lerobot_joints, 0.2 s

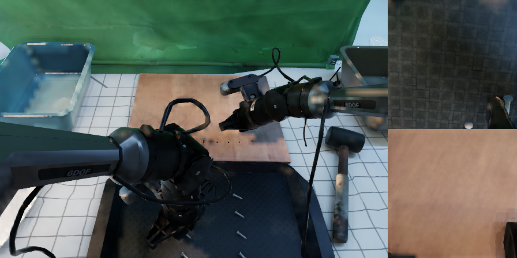R joints 25 123 -80 0 14 0, 482 -80 29, 53 23 -81, 41 -91 1, 0. L joints -50 105 -61 0 49 -98, 209 54 30, 0 0 -100, 74 -67 0, 18. Camera 0 47 531, 67 -3 -74, -1 -100 3
{"right_j1.pos": 24.6, "right_j2.pos": 123.0, "right_j3.pos": -79.7, "right_j4.pos": 0.3, "right_j5.pos": 14.1, "right_j6.pos": -0.1, "right_grip.pos": 0, "left_j1.pos": -50.1, "left_j2.pos": 105.0, "left_j3.pos": -60.7, "left_j4.pos": 0.3, "left_j5.pos": 49.4, "left_j6.pos": -97.9, "left_grip.pos": 18}

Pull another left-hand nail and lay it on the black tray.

{"right_j1.pos": 24.6, "right_j2.pos": 123.0, "right_j3.pos": -79.7, "right_j4.pos": 0.3, "right_j5.pos": 14.1, "right_j6.pos": -0.1, "right_grip.pos": 0, "left_j1.pos": -45.8, "left_j2.pos": 99.9, "left_j3.pos": -59.3, "left_j4.pos": 1.7, "left_j5.pos": 43.0, "left_j6.pos": -81.1, "left_grip.pos": 19}
